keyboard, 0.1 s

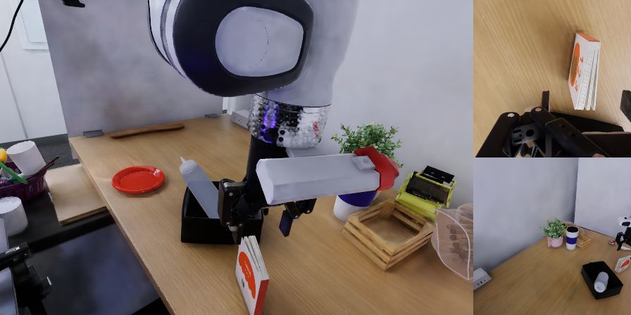R 64 273 285, -1 100 3, -95 0 -30, 75. Camera 399, 4 45 89, 100 -9 0

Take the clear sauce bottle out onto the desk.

> a7 r2 w20 i2 q4 j1
